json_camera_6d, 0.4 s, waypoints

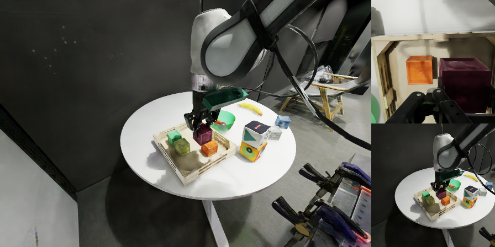R 61 33 499, 2 84 54, -86 29 -42, 49. Camera 476, -4 -82 -57
{"arm": {"position": [0.061, 0.033, 0.499], "rotation": [0.509, 0.460, -0.727, -0.861, 0.291, -0.418], "gripper": 0.049}}

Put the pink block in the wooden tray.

{"arm": {"position": [0.025, 0.094, 0.537], "rotation": [0.510, 0.470, -0.720, -0.859, 0.319, -0.401], "gripper": 0.009}}
